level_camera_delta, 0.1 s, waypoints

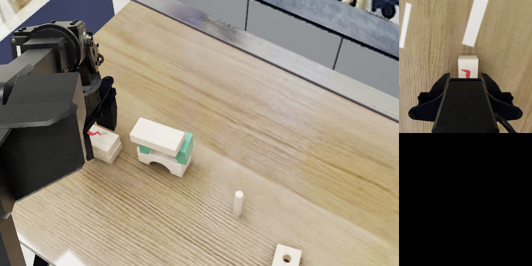R -128 549 390, 0 100 -2, 44 2 90, 46. Camera 584, 0 81 58, 100 0 0

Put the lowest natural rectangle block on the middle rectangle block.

R533436490503500500501
